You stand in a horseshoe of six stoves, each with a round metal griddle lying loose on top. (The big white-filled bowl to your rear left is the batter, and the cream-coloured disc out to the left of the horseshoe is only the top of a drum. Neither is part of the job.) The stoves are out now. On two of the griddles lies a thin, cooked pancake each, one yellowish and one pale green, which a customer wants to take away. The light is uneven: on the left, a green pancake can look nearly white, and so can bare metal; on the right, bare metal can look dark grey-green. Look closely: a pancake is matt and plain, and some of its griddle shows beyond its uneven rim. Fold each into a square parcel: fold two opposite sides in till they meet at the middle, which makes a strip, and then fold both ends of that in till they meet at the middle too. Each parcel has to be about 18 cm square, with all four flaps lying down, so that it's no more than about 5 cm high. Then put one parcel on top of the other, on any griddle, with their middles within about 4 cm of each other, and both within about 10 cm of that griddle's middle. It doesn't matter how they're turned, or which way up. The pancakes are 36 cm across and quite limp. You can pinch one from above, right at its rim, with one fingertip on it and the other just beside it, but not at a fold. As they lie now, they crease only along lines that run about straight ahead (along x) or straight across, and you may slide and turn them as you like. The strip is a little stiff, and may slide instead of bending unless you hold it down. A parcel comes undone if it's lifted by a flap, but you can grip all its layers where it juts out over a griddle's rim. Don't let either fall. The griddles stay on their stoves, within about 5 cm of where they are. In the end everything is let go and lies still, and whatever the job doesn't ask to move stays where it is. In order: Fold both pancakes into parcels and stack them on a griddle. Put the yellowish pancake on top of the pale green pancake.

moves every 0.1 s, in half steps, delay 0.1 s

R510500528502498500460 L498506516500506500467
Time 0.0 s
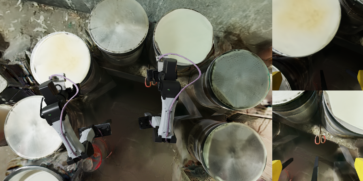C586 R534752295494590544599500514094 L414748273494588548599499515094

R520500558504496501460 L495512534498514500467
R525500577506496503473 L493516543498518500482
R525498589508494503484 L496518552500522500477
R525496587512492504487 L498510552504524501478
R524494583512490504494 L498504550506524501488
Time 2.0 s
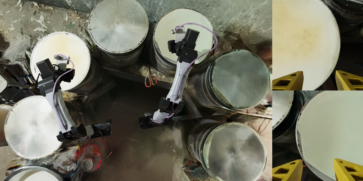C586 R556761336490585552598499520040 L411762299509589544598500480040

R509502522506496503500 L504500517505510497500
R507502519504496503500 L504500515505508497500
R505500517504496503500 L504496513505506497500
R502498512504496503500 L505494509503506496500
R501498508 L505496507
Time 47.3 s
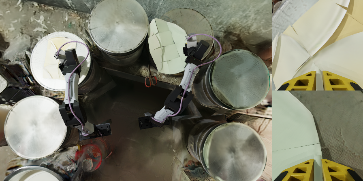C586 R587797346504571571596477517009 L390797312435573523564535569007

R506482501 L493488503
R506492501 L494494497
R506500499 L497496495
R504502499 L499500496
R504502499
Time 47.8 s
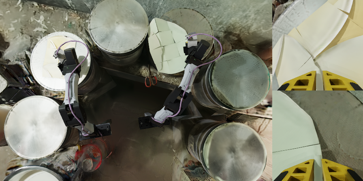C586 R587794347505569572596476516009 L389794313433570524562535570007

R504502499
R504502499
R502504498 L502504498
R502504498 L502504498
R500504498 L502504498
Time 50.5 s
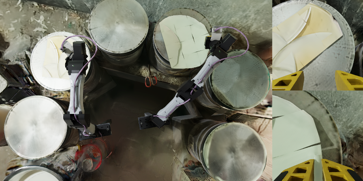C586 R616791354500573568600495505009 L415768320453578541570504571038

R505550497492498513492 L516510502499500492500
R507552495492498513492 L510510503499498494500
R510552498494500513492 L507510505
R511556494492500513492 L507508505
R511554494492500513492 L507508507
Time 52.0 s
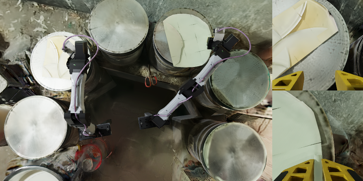C586 R621797354499575566600499502009 L418769320456580540569501572038

R494502499
R496498501
hold
hold
R500494500
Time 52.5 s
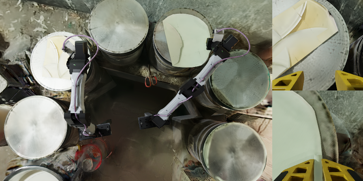C586 R620799354497576565600502503009 L418769320456580540569501572038

R500494500
R500494500
R500492500
R500492498
R502492498
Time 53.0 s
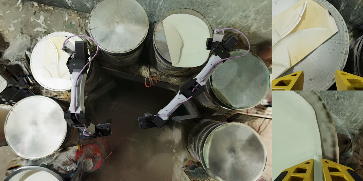C586 R620799354496575566600502503009 L418769320456580540569501572038

R500486498501500494492 L492512525505494505500
R500480498503500490492 L484528550509486507500
R500474498506500487492 L477542573512478512500
R502474498504500486492 L478544563511480510500
R506466503507500483492 L478544561512478512500
R505462507509500481492 L476534565516476513500
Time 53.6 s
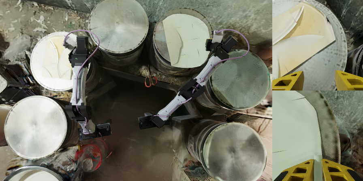C586 R619799352498575566600500503009 L416775329451578540564501577038

R503454509512500477492 L471534581520472515500
R504454511511500479492 L476534563514476512500
R504448513513498480492 L477542557512476514500
R504446513514498478492 L475540557512474514500
R502446510514498478492 L471542570516472517500
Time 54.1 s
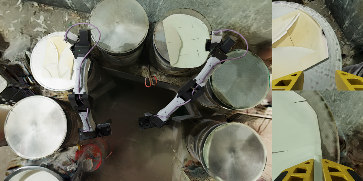C586 R619797351502574567600494503009 L412781341442571540554497584038

R502448512511498479492 L476540551510478514500
R502444514514498478492 L469558534502480512500
R500446512514498478492 L458562526500482510500
R500448510514498478492 L450562533504482511500
R502448512513500480492 L458560522500484510500
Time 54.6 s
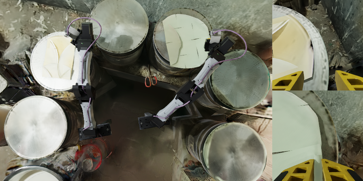C586 R617794351507572569599487504009 L409788353434564539546493589038

R502444512513500480492 L452558509499486508500
R500444512511500479492 L451550501499490506500
R498446512511498479492 L454544499501492506500
R500446512511498479492 L456544497499494506500
R500452510511498481492 L464526499501496504500
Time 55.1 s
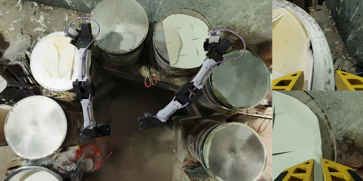C586 R616790351511570571598480505009 L403799355431563536542494591038

R500452510511500483492 L472516500503496505500
R501452508511500483492 L476522496
R499450508511500481492 L477524494
R499448508513500482492 L477530492
R501448508513500482492 L477536490
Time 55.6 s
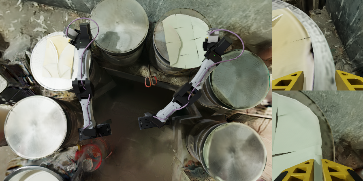C586 R615787351514568572597475505009 L401800357429560537541492591038

R502450510513500484492 L479536489494500497500
R506456511510500485492 L481536489492500497461
R506462511510500487492 L482536487491500495461
R507464509508500489492 L489536490491500493482
R507464509508500489492 L495536491491502495492
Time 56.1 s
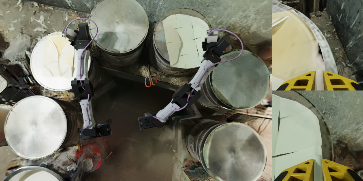C586 R614785351515566573596472505009 L399800357428558537540491591008

R507464509508500489492 L495536491491502495492
R507464509507500491492 L496536489491502495492
R507468507507500493492 L494534489490500497492
R505476507507500495492 L496534489490500497492
R503484505 L495532491490500497492
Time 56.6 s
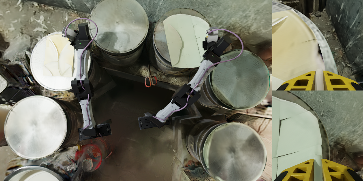C586 R614783352517564575595469505009 L399800357428558537540491591008

R504492503 L495530491492500497492
L495530491490500497492
L495530491490500497492
L496530489490500497492
L496530489490500497492
L498530490490500497492
L496530489490500497492
L498530490490500497492
L498530490490500497492
L498530490490500497492
R488486498501500496492 L519516483492516497492
R476470496501498492492 L542502474494530497492
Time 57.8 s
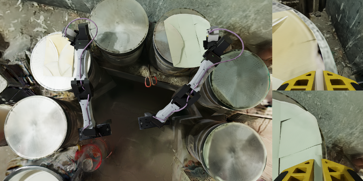C586 R615781352518562576594467504009 L398800357428558538540491591008

R467454493503498490492 L566496468497544495492
R457446489504498488492 L585492473499554496492
R455452487502498486492 L594492478503560496492
R457464487502498486492 L602490481505564497492
R456478485500498488492 L605484476509564495492
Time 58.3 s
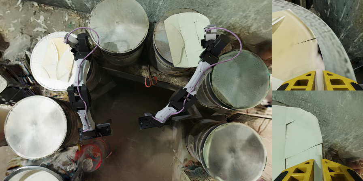C586 R608769352521558579592460505009 L404800347439559552559490580008

R454486485500498488492 L606478480513564492492
R450490484500496488492 L590466492527552484492
R448490486500494488492 L575454501536538477492
R448502486499492492492 L555446510543526470492
R447516488497490495492 L538436514550518465492
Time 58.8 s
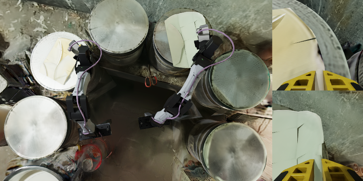C586 R598764349522554581588453508009 L414800340459557571576479561008

R448532486494488499492 L528428514552510461492
R447542488492486501492 L522420514555506460492
R451554488489486504492 L519410511557504460492
R453560489489486506492 L515400510561504461492
R457566489488486510492 L509384507563502461492
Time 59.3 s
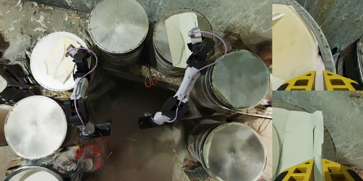C586 R590766347518556581587452514009 L415798338473549583572453552008

R459570490488486512492 L501366506567500462492
R463568492488486514492 L494342501561498473492
R472552496492490511492 L495350505553496484492
R472556496490490513492 L490340500548494493492
R474562496490490515492 L490352498543492498492
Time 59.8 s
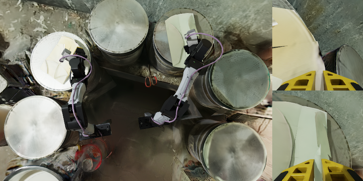C586 R585774346510560579588457521009 L414789335482536592558429539008

R472572496487490518492 L482350487529488510492
R472584496485490520492 L475344480519484521492
R476590496485492522492 L475350480512484526492
R477600494482494526492 L463346476509478532492
R479602493482494528492 L454352467505476535492
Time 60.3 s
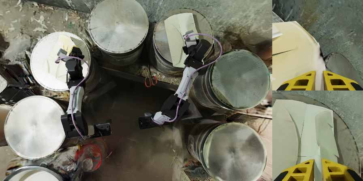C586 R582779346504562578589462526009 L412774332478531592560429538008

R479594493482494526492 L455366463501474535492
R481578493485496522492 L447374451499472534492
R485564492487498518492 L440382440499468536492
R487556490489498517492 L441394438499470534492
R487554490488498514492 L437422434500464528492
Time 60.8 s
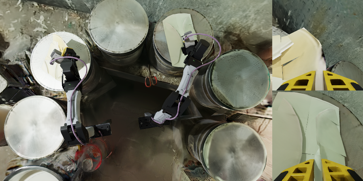C586 R581785347499565576590468529009 L405763325464535587566444550008

R490554488488500514492 L438444432502462525492
R490554488488500512492 L447454439505464521492
R492550489488500512492 L457482449506462515492
R495534493493500509492 L467500465509462509492
R499514496 L476506474511464508492
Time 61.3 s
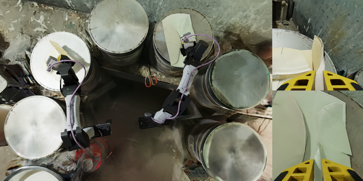C586 R579790346495567574591473531009 L398764315449539577562454564008

R501502496 L485512490512464504492
L493520503510466502492
L500520510510470502492
L499526508503472505492
L497524506501474506492
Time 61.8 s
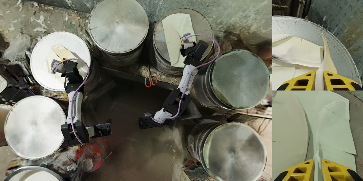C586 R579792346493568573592476531009 L396780312438547563549460577008

L499522506499478508492
L503506509501482508492
L501494506500484510492
L499486508500486510492
L498480512500488512492
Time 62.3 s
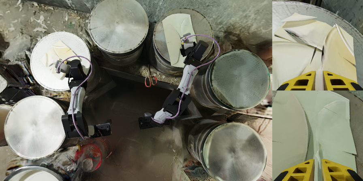C586 R579792345493568573592476531009 L396792311434553553543469585008

L498476512502490512492
L500480510500490512492
L501486508498492512492
L501490506496492512492
L501496504492492511492
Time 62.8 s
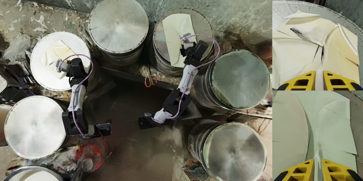C586 R579792345493568573592476531009 L396793312431553550541471587008

L502498502492494511492
L502496502493494509492
L503486505497496510492
L503466509504496511492
L502460512508496511492
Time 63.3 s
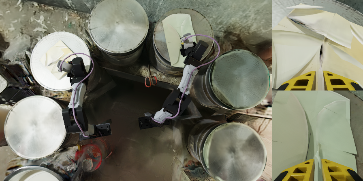C586 R579792345493568573592476531009 L396798311431557545540478589008

L502460512508496511492
L502460512508496511492
L500462512509496509492
L498466510509496507492
L497476508507496505492
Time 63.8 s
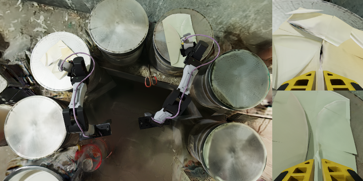C586 R579792345493568573592476531009 L396796312429554545540479589008

L497484504506498503492
L497488504
L498490502
L498492502
L500492502
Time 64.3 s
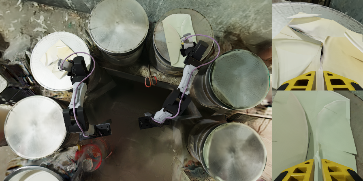C586 R579792345494568573592476531009 L396794312427552545539478589008

L500494502
L500496500
L500496500
L498496500
hold
hold
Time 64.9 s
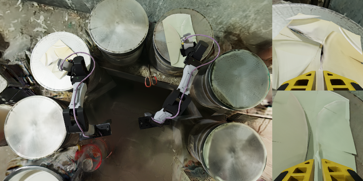C586 R579792345494568573592476530009 L396793313427552545539477589008

hold
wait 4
R503500507500484500492 L516502486
R506500511500470500492 L531502472
R509498520500456500492 L541504458
R506510525500448502492 L546510448
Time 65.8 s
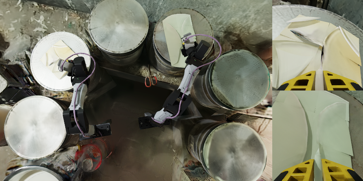C586 R581789346491568573590474536009 L398792311428551547540475588008

R495528521495442505492 L543516444494496499492
R488536514495440507492 L540520439494494499492
R486534512497440504492 L540520439494494501492
R485532508502442500492 L540520437494494501492
R483530505509444497492 L538520437492492501492
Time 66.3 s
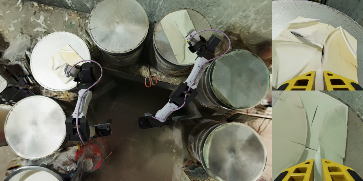C586 R586788351473567569574469560009 L408791304429550549542474587008

R483530505513446494492 L536520437492492501492
R485526506519450493492 L534520434491492503492
R489520508524452491492 L535522432491492503492
R491514509528456492492 L533520432491492503492
R492510513529456492492 L533520432491492503492
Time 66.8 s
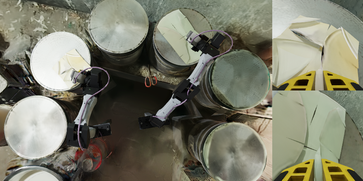C586 R586788353461563567551455573009 L417790296430551550542473587008

R494508513531458493492 L531520430491492505492
R494506515533460493492 L531520430489492504492
R491514507522470499532 L515520444489492506532
R488518502514480504532 L498518457491490507532
R488522502505486509524 L487516468491490507524
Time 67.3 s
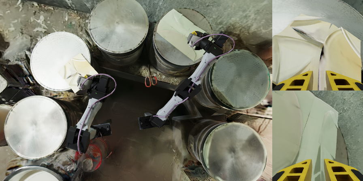C586 R588785355453555569530436571027 L426791288431552550541472587027

R488524502500490510500 L486514474491492507500
R490526502498494512500 L487514478491494507500
R490530500496496512500 L489512480491496507500
R492530501494496511500 L490512484493498507500
R493510493494512515500 L490498484489504504500
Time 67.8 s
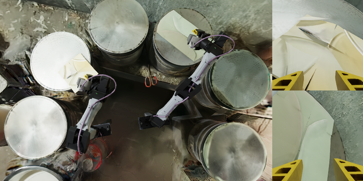C586 R587785355450553569527434570039 L425791286429552548539473588039

R494486487493528517500 L490482488486512500500
R495456481495542519500 L491466491484518496500
R506406489502550510500 L491460493483524491500
R511396494505554507500 L493464495479526491500
R515406496503558507500 L496466497477528490500
